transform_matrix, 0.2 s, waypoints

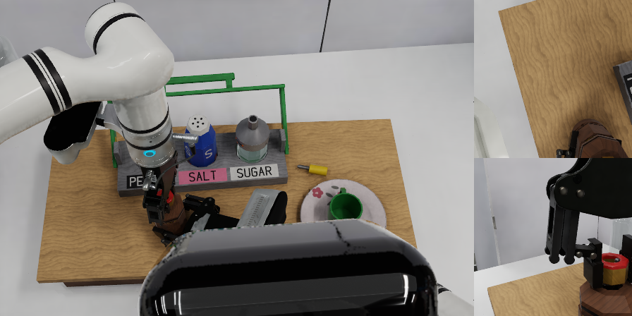R 349 108 141, 44 83 -34, 88 -47 0, 46. L 350 110 214, -1 -1 -100, 97 -26 -1, 24. Camera -26 35 971, 50 -4 -87, -7 -100 0
right matrix: 0.161 0.881 0.444 0.349 0.302 -0.472 0.828 0.108 0.940 0.001 -0.342 0.141; gripper: 0.046
left matrix: 0.255 0.967 -0.009 0.350 0.967 -0.255 -0.005 0.110 -0.008 -0.007 -1.000 0.214; gripper: 0.024

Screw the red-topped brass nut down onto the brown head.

right matrix: 0.161 0.881 0.445 0.348 0.301 -0.473 0.828 0.109 0.940 0.001 -0.342 0.141; gripper: 0.002
left matrix: 0.681 0.732 -0.008 0.350 0.732 -0.681 0.000 0.109 -0.005 -0.006 -1.000 0.213; gripper: 0.000
